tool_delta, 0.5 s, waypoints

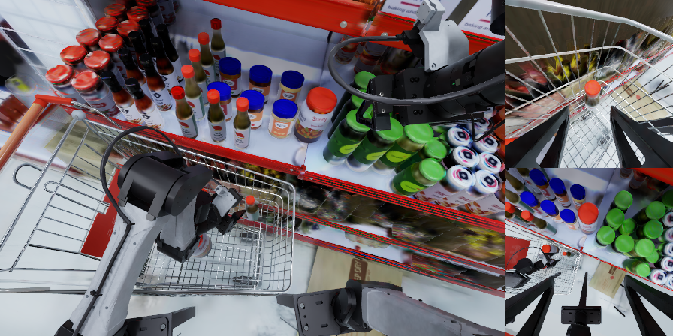R 232 272 246, -7 89 44, 99 1 14, 98. L -11 719 239, 64 55 53, 68 -8 -73, 57. Camera 583, 5 88 46, 100 -6 0

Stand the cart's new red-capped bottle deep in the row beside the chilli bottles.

R500500500 L505505504498502500501
